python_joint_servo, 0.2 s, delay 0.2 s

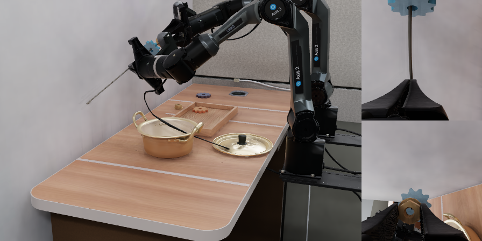R joints -10 98 -73 81 55 -26, 439 -11 270, 57 76 -30, 4 -39 -92, 28. L joints 15 100 -56 69 -54 17, 466 129 216, 84 -52 -15, -34 -29 -90, 3. Camera -157 1268 484, 37 -87 -31, -92 -39 0
right.servo_j([-0.175, 1.703, -1.276, 1.410, 0.965, -0.446])
right.gripper.move(0.028)
left.servo_j([0.258, 1.742, -0.978, 1.199, -0.939, 0.297])
left.gripper.move(0.003)

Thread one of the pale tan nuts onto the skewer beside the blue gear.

right.servo_j([-0.160, 1.712, -1.274, 1.423, 0.938, -0.454])
right.gripper.move(0.000)
left.servo_j([0.259, 1.742, -0.978, 1.198, -0.939, 0.295])
left.gripper.move(0.000)
